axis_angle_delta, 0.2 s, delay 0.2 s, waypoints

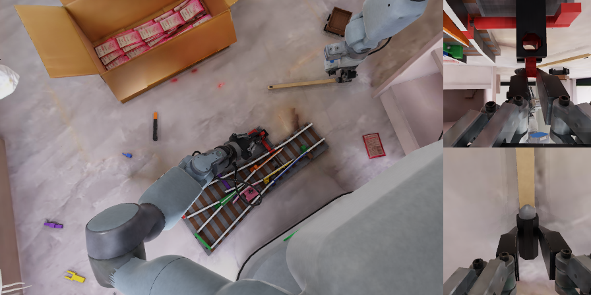R 353 -454 33, -8 -16 -98, 89 -46 0, 20. L 335 -76 72, 5 -87 -49, 100 6 0, 10. Camera 151 199 1089, 21 -14 -97, -55 -84 0

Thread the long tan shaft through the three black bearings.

right position: -0.1 2.3 0.6; rotation: 0.05 0.00 1.00 9.4; gripper: 0.0
left position: 0.0 0.0 0.0; rotation: 0.69 -0.72 -0.08 0.6; gripper: 0.0
